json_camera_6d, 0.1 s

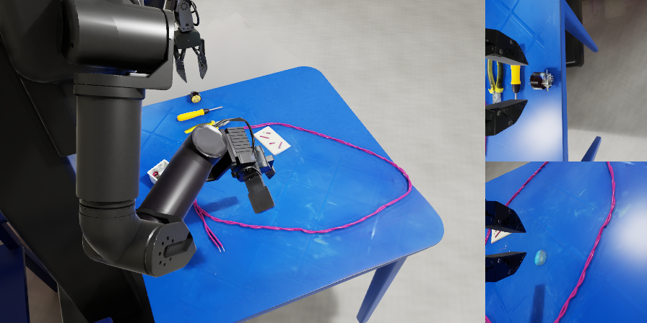R 50 39 1124, 23 24 94, -91 39 12, 29. L -168 -288 1464, 9 83 55, 95 -25 21, 52. Camera 1040, 0 -64 -77
{"right": {"position": [0.050, 0.039, 1.124], "rotation": [0.340, 0.887, -0.313, -0.911, 0.393, 0.122], "gripper": 0.029}, "left": {"position": [-0.168, -0.288, 1.464], "rotation": [-0.307, -0.501, 0.809, 0.947, -0.246, 0.208], "gripper": 0.052}}

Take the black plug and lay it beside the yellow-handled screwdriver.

{"right": {"position": [0.050, 0.039, 1.124], "rotation": [0.340, 0.886, -0.315, -0.911, 0.394, 0.123], "gripper": 0.030}, "left": {"position": [-0.172, -0.298, 1.449], "rotation": [-0.310, -0.499, 0.809, 0.946, -0.244, 0.212], "gripper": 0.052}}
